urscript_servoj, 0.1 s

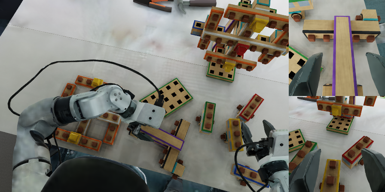R joints 9 -46 -34 -21 46 37 29, 297 -281 142, 90 29 -32, 30 -95 -1, 54. L joints -68 44 -51 -19 -37 52 -53, 231 -30 101, -14 -68 -72, -98 19 1, 57. Camera 90 -33 687, 37 9 -92, 24 -97 0
servoj([0.1519, -0.7954, -0.5981, -0.3692, 0.8012, 0.6515, 0.5016]) # right
rq_move(86) # right
servoj([-1.1901, 0.7765, -0.8821, -0.3380, -0.6480, 0.9088, -0.9172]) # left
rq_move(80) # left

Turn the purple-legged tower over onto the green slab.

rq_move(82) # right
servoj([-1.1589, 0.7227, -0.9199, -0.3257, -0.6192, 0.9139, -0.8602]) # left
rq_move(82) # left
